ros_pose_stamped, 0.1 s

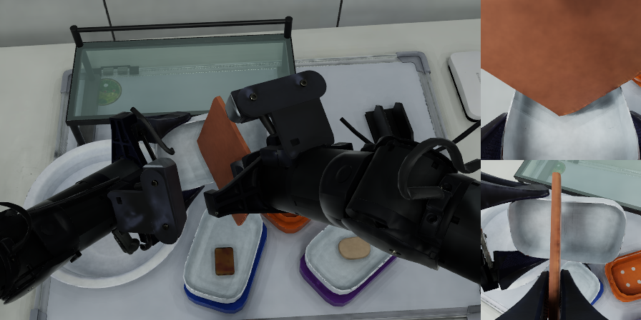R 285 -7 248, 54 42 -73, 43 -88 -20, 6. L 339 59 194, 67 -63 -39, -58 -12 -81, 77. Camera 2 7 729, 52 -2 -85, -5 -100 -1
right_pose: {position: {x: 0.2847, y: -0.0070, z: 0.2485}, orientation: {x: -0.912, y: -0.174, z: -0.329, w: 0.170}}
right_gripper: {position: 0.0056}
left_pose: {position: {x: 0.3388, y: 0.0591, z: 0.1945}, orientation: {x: -0.510, y: 0.659, z: -0.546, w: 0.086}}
left_gripper: {position: 0.0771}

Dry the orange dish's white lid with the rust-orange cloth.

right_pose: {position: {x: 0.2925, y: -0.0312, z: 0.2444}, orientation: {x: -0.919, y: -0.159, z: -0.333, w: 0.141}}
right_gripper: {position: 0.0000}
left_pose: {position: {x: 0.3388, y: 0.0590, z: 0.1944}, orientation: {x: -0.510, y: 0.659, z: -0.546, w: 0.086}}
left_gripper: {position: 0.0661}
